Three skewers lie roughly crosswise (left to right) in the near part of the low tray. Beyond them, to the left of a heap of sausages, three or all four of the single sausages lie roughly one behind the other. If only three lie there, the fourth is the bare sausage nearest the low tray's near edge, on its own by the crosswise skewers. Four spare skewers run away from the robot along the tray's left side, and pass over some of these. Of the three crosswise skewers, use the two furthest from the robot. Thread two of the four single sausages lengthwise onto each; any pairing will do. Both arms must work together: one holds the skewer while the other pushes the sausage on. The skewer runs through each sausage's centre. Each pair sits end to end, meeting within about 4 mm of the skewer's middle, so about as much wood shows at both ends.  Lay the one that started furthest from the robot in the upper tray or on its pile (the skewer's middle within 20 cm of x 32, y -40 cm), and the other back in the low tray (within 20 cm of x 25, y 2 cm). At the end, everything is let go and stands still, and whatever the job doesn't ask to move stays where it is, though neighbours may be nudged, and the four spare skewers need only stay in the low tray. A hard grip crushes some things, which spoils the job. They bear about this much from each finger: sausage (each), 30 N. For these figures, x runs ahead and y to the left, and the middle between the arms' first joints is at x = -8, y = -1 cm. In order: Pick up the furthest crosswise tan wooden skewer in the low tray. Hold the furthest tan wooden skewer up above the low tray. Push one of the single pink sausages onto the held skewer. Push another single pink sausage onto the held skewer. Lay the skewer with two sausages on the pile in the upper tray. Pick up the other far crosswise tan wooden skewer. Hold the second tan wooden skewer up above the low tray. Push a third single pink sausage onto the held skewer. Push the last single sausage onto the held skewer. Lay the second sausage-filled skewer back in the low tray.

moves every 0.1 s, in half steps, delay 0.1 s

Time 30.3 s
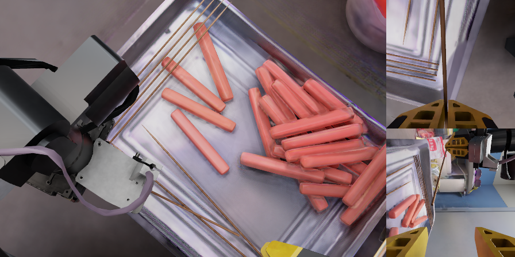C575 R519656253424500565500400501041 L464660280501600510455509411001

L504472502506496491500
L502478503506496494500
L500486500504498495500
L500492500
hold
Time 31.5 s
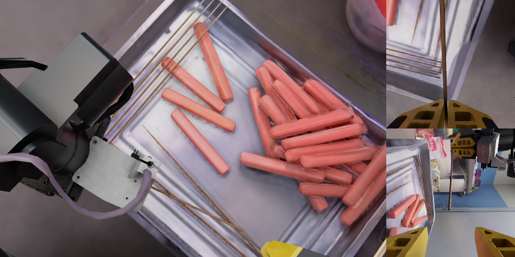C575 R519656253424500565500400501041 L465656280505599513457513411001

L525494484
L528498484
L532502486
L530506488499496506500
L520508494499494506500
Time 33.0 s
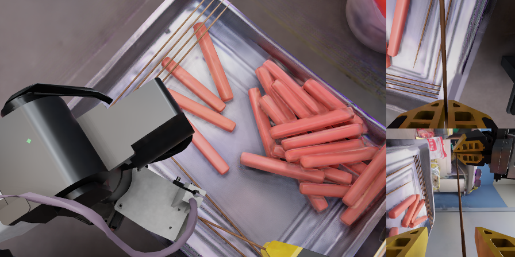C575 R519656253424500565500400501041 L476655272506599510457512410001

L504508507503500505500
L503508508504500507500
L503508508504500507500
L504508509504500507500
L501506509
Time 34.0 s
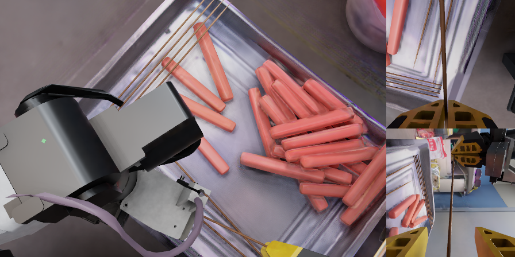C575 R519656253424500565500400501041 L477656273503599512457512410001

R500500500500500500460
R500500500500500500485
hold
hold
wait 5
L500500500499500498523
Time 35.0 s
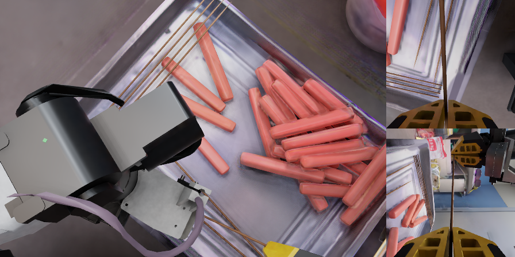C575 R519656253424500565500400501001 L477656273503599512457512410002

L500500500499500498523
L500500500500500500512
hold
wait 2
L500492500498502497500
L500482500496502493500
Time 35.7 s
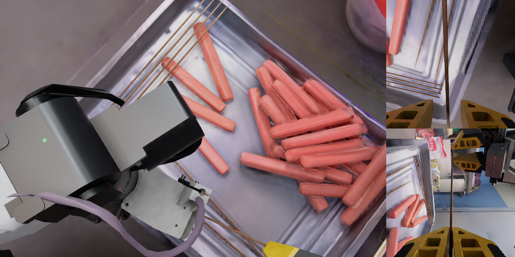C575 R519656253424500565500400501001 L477656273504599513457513410023

L512466507492504488500
L520458513489504483500
L538468530490504488500
L552484540490506495500
L551498538490506499500
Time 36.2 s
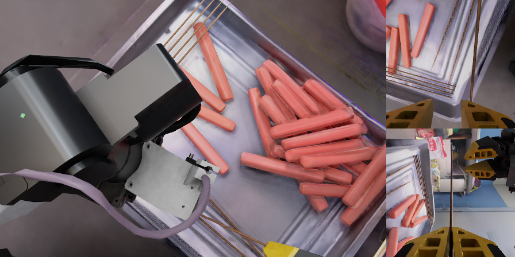C575 R519656253424500565500400501001 L484647279513598512458516411023

L550518537489510502506
L553528537491514504506
L544528531492514503500
L539548520492524505500
L533560510491532508500
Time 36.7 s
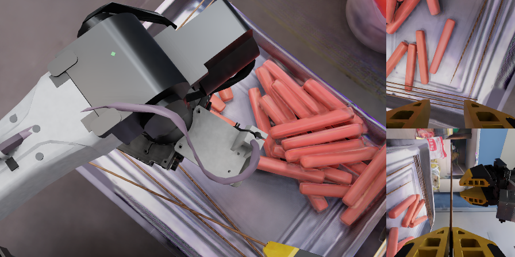C575 R519656253424500565500400501001 L494652287510599508451512413028

L527558504491530508500
L523572499489534512500
L520576494487536513500
L518582488487536516500
L508564483485528514500
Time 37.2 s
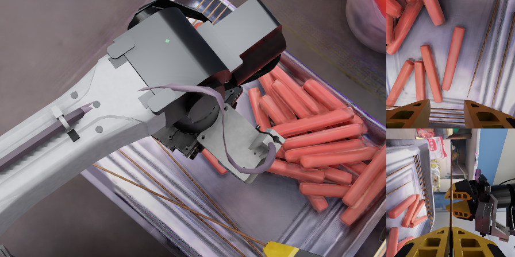C575 R519656253424500565500400501001 L500663291507600505436508424028

L504556483488522510500
L502550484489518509500
L502554484489518509500
L501554483488516510500
L498550482488514510500
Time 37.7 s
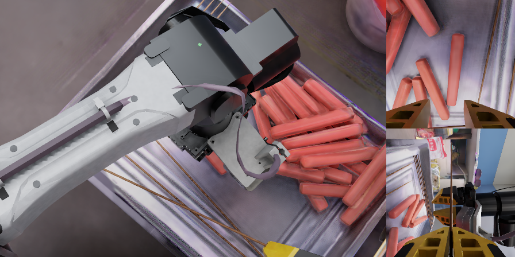C575 R519656253424500565500400501001 L503668291504600503428505430028

L496546483489512509500
L495538482489510509500
L494538483490508507500
L494540483490506507500
L491542482490506507500
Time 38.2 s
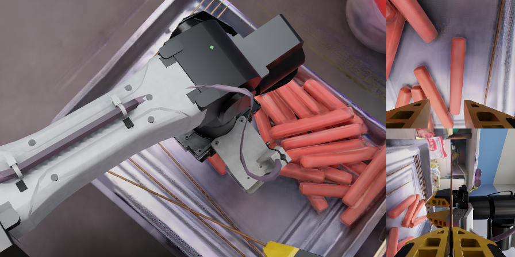C575 R519656253424500565500400501001 L504672291503600502425504434028

L490538480488506508500
L490532480488504508500
L491528482490504507500
L491526482490504507500
L491526482490504507500
L491526482490504507500
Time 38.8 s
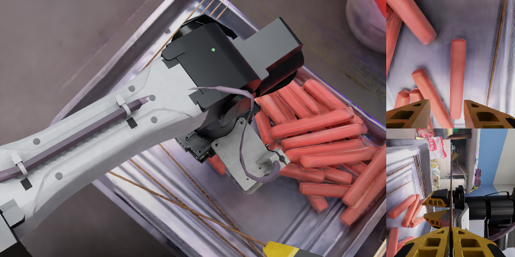C575 R519656253424500565500400501001 L504674291503600501425503434028

L492522484492502505500
L495514489495502503500
L498506494
hold
hold
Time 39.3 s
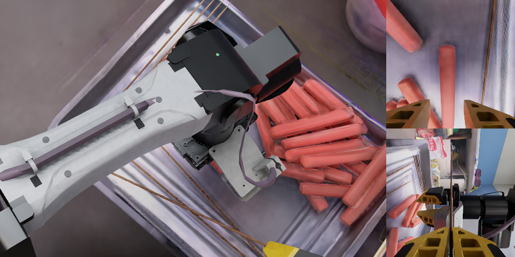C575 R519656253424500565500400501001 L502677289500600497424498435028

hold
L501508502
L499516503
L498528501
L497532502
L497530502
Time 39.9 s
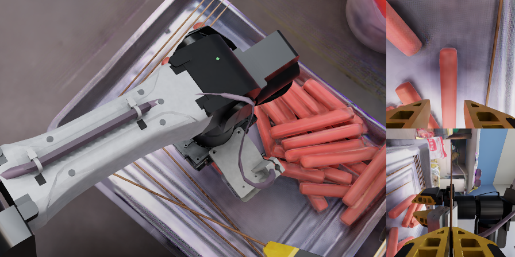C575 R519656253424500565500400501001 L503680289501600498424499436028

L497524502
L497520502
L497518502
L498516501
L498516501
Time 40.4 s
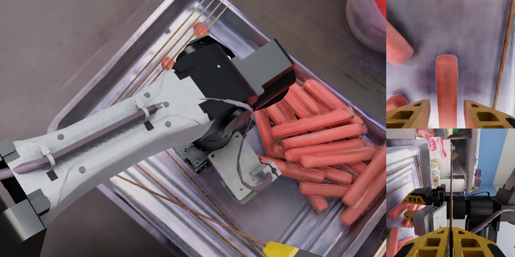C575 R519656253424500565500400501001 L503685289500600497423499436028

L498516501
L498510501
L498504501
hold
hold
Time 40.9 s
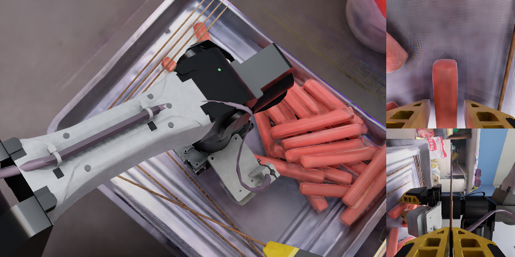C575 R519656253424500565500400501001 L502687289500600497423498436028

L499500503500500500495
L499500503500500500495
L499500503500500500494
L499500503500500500494
L499500503500500500494
L499500503500500500494
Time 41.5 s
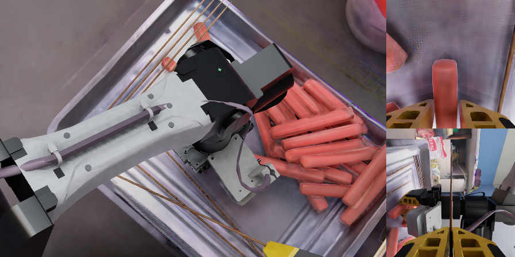C575 R519656253424500565500400501001 L502687289500600497423498436019

L499498503500500500494
L500498500500500500495
hold
hold
L501498502500500500507
hold
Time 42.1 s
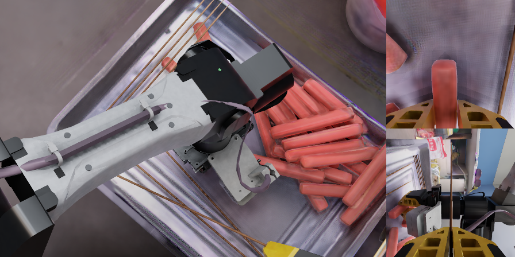C575 R519656253424500565500400501001 L502687289500600497423498436017

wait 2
L501486502
L501472502
L504440502
L509412506
L506404513505498492500
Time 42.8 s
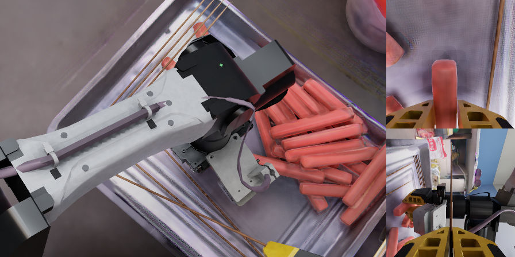C575 R519656253424500565500400501001 L501683288497600495423495436017

L501408516506498491500
L472426519506492491500
L445438526508486490500
L448450519509486492500
L436458511509486492500
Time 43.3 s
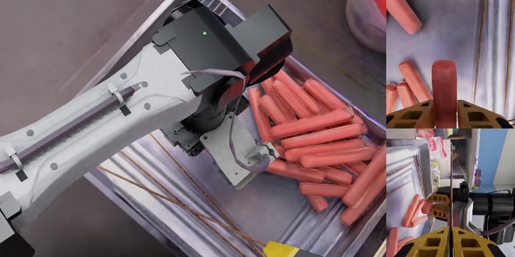C575 R519656253424500565500400501001 L498671291500600497426498433017

L422472505508484495500
L405476512508478495500
L433476510508484495500
L434476512510484493500
L426482510508484495500
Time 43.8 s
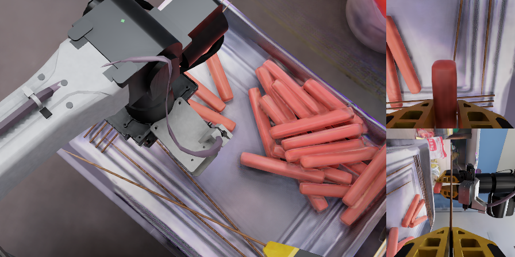C575 R519656253424500565500400501001 L485666293503600499434501425017

L408482512508480495500
L433480508510486493500
L435482506510486493500
L429484508508484495500
L411484510508480495500
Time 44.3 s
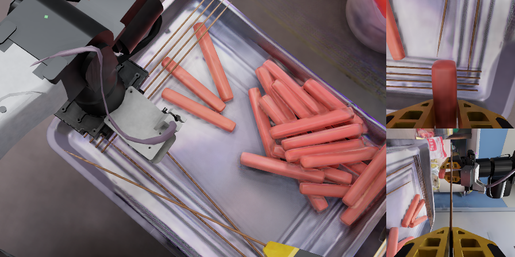C575 R519656253424500565500400501001 L471665296505600503443505418017

L437484505508488495500
L437484495508490495500
L430484491507490496500
L417482490507486496500
L445484488507492496500
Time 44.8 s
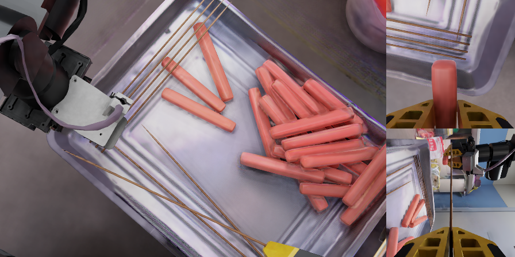C575 R519656253424500565500400501001 L456662299507599507454510412017

L456486473
L463488465
L459488462
L465488468
L470490469502500499500
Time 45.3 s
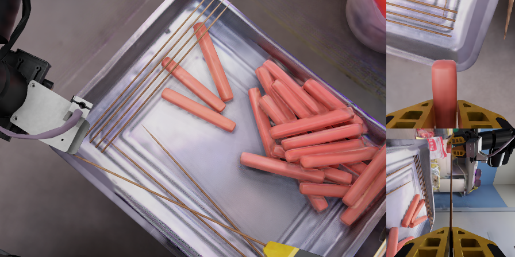C575 R519656253424500565500400501001 L446659296508599509456512411017

L482494476
L489496476
L494498473
L494496468
L494496468
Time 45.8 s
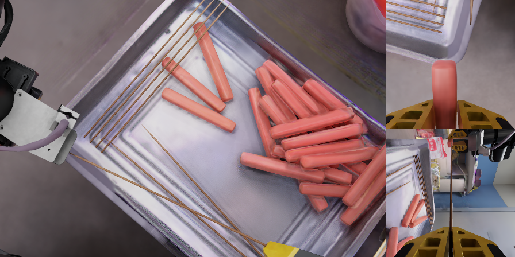C575 R519656253424500565500400501001 L444659293508599509456512411017

L500496474
L505498475
L504500481
L502500482
L499500484
